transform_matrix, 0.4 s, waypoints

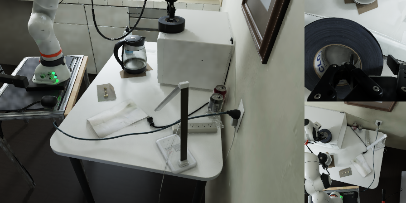R 693 109 326, -1 1 -100, 0 100 1, 71. Camera 497 -1176 795, 5 76 -64, 100 -7 0
matrix: -1.000 -0.004 -0.008 0.693 -0.004 1.000 0.010 0.109 0.008 0.010 -1.000 0.326; gripper: 0.071

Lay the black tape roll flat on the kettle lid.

matrix: -1.000 -0.004 -0.008 0.692 -0.004 1.000 0.011 0.109 0.008 0.011 -1.000 0.326; gripper: 0.072
